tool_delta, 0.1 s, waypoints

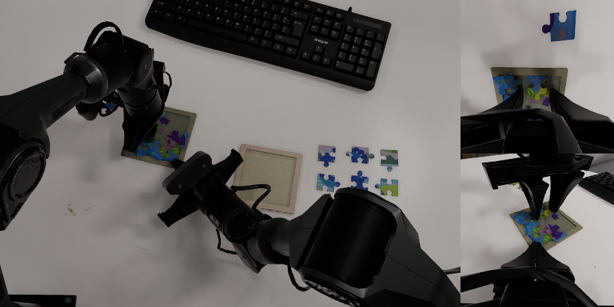R -96 838 266, -58 50 64, 74 0 67, 0. L -147 834 345, 0 100 -2, 25 1 97, 39. Camera 852, -1 94 33, 100 1 0

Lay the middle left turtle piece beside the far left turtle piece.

R500500500 L500499503500500501495
